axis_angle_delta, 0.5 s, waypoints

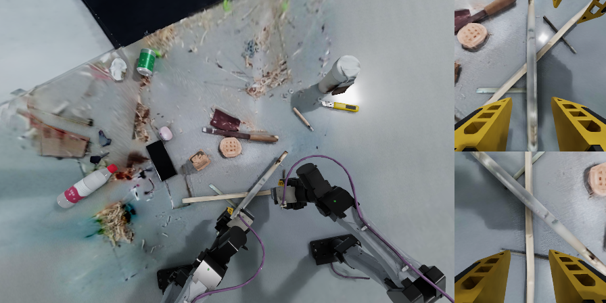R 255 -117 93, 4 48 -87, 100 -8 1, 51. L 201 62 105, 39 -45 -81, -76 -65 0, 52. Camera 352 83 913, 11 -3 -99, -17 -98 1

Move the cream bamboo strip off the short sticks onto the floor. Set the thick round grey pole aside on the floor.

right position: 0.0 1.5 -7.2; rotation: -0.56 0.81 0.20 0.9; gripper: 5.0
left position: 1.0 -1.4 -8.0; rotation: 0.60 0.73 -0.33 0.7; gripper: 5.2
